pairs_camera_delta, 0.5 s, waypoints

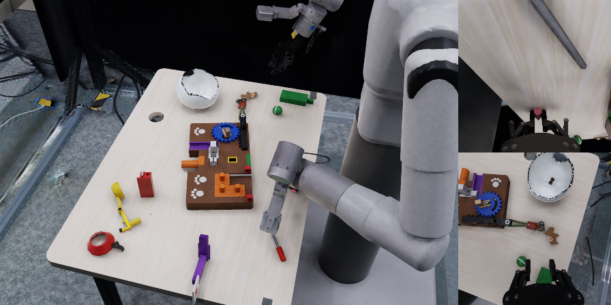R 138 -261 1400, -49 64 59, -11 -72 69, 34. L 176 91 1251, 21 28 94, -91 -30 29, 12. Camera 984, 0 -69 -72

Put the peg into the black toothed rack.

R: position x=+0 y=+0 z=+0 grip=+1 | L: position x=-5 y=-27 z=-16 rotation rx=+0.6 ry=+0.0 rz=+5.5 grip=-12
